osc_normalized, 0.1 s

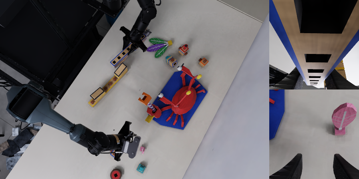R 464 -233 91, 41 29 -86, 27 -94 -19, 41. L 209 115 71, -10 -60 -79, 97 -22 4, 31. Camera 453 -195 964, -12 18 -98, 84 55 0

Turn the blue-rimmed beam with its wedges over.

[0.000, 0.000, 0.000, 0.000, 0.000, 0.000, 0.20, 0.009, -0.001, 0.004, -0.001, -0.008, -0.001, 1.00]
